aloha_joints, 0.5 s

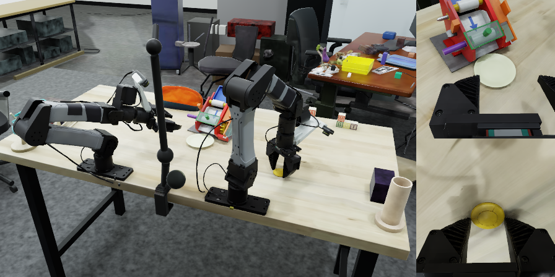R joints -25 85 48 -52 0 14, 207 -345 13, 0 1 -100, -63 -78 -1, 52. L joints -25 28 9 -1 19 6, 227 78 131, 68 -66 -32, -70 -72 2, 93. Camera -879 -484 740, 81 31 -49, 36 -93 0
[-0.429, 0.489, 0.162, -0.012, 0.340, 0.107, 0.99, -0.444, 1.485, 0.832, -0.916, -0.008, 0.236, 0.55]

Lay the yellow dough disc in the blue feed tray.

[-0.429, 0.489, 0.162, -0.012, 0.340, 0.107, 1.00, -0.422, 1.454, 0.895, -1.007, -0.009, 0.257, 0.54]
